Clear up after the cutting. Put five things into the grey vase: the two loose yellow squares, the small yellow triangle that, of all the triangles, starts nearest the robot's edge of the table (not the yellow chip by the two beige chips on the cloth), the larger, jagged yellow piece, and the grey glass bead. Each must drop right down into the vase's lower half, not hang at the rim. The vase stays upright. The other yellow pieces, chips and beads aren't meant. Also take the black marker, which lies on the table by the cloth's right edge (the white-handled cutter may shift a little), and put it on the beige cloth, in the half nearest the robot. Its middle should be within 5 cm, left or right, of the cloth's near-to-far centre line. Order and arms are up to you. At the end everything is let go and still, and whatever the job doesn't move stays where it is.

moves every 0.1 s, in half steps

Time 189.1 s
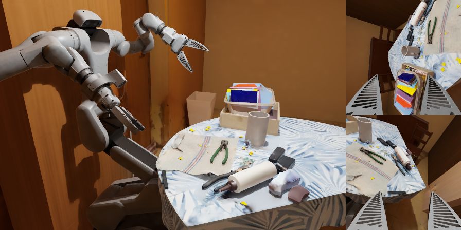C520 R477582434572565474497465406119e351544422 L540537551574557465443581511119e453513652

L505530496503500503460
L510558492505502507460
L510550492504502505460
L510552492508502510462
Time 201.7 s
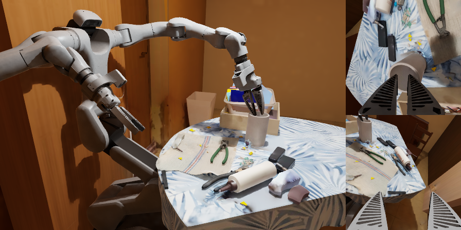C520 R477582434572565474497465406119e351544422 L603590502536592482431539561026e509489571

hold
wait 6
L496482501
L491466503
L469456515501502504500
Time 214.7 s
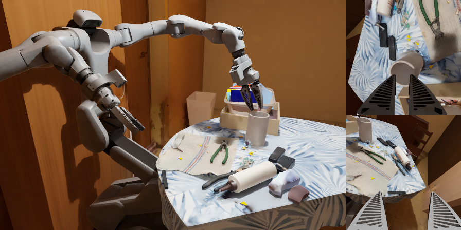C520 R477582434572565474497465406119e351544422 L600584504536591482432539562035e509485577

L436508568510512511500
L423526579514518514500
L415542582517522517500
L415550582518524519500
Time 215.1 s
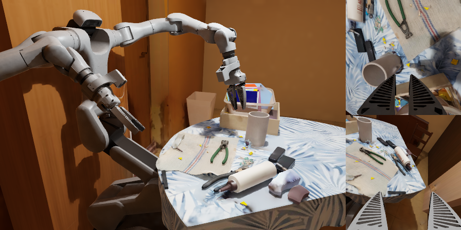C520 R477582434572565474497465406119e351544422 L583590520524596488438524575035e507483591

L417560581516526520500
L418566579514526520500
L419570576514526520500
L419576574514524520500
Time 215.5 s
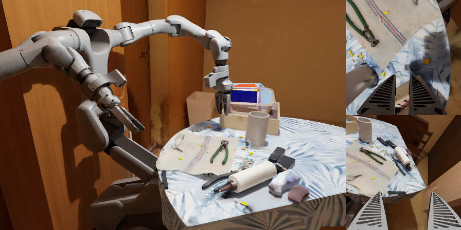C520 R477582434572565474497465406119e351544422 L567603536509599495451509587035e507485598

L427578567511520519500
L436576557508516516500
L452566543503510509500
L464558530502504506500
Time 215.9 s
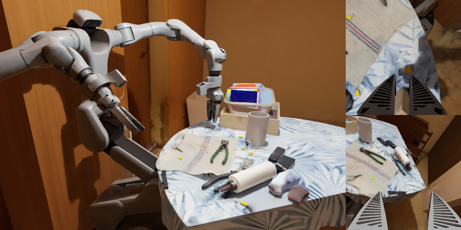C520 R477582434572565474497465406119e351544422 L557617546501600499459501591035e507490602

L475542518e501502497
L484532510e501496491
L496506495
L497502497
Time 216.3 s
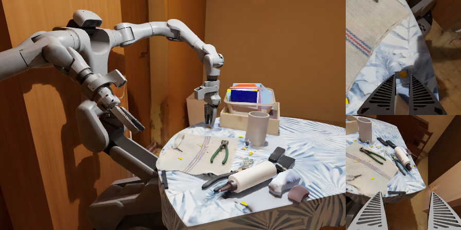C520 R477582434572565474497465406119e351544422 L555622548500600500459500591035e507491602

L497500497
L496502499
L496502499
L496502499
L496500499
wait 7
L500502500
L499504498500496500500
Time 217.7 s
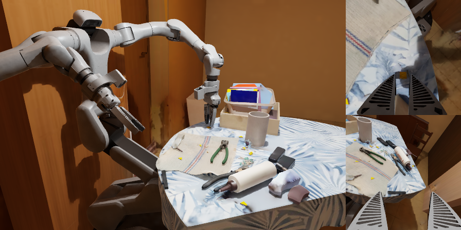C520 R477582434572565474497465406119e351544422 L554622548499600500459500591035e507491602

L497504499500494500500
L497504499500494500500
L497504499500494500500
L498506501e500488489
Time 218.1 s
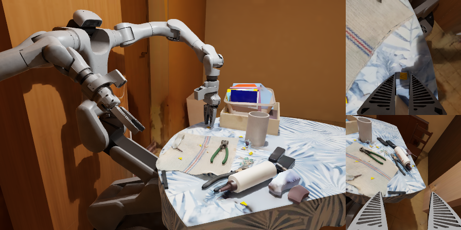C520 R477582434572565474497465406119e351544422 L554622548500600500456500590035e507491602

L498508501500496500500e500488487
L508500493
L505506496
L502510499
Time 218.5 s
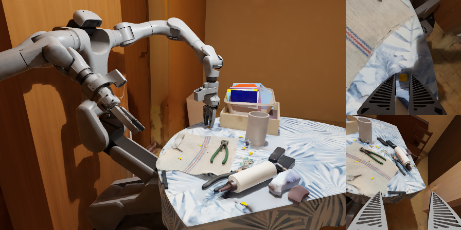C520 R477582434572565474497465406119e351544422 L553624548499600500454500589035e507489600

L503510501
L503508501
L503508501
L503508501
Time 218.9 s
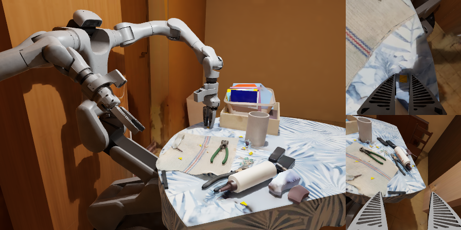C520 R477582434572565474497465406119e351544422 L553625547499600500454500589035e508490599

L503506503e500492489
L503506503e500492489
L500500500
hold
